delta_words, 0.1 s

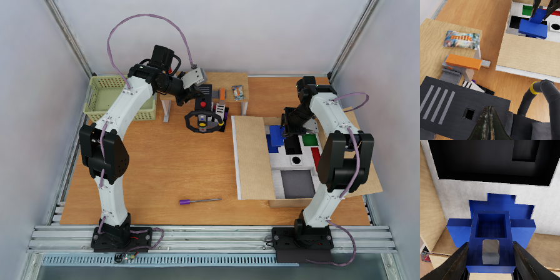R 272 839 527, -24 97 9, 3 10 -99, 32. L -34 709 593, 76 62 18, 24 0 -97, 0. Camera 961, 0 86 50, 100 0 0

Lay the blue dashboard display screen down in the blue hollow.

R down 1 near 3 tipnear 1 cw 1 tipright 1 close 15 L right 1 down 2 near 1 tipaway 0
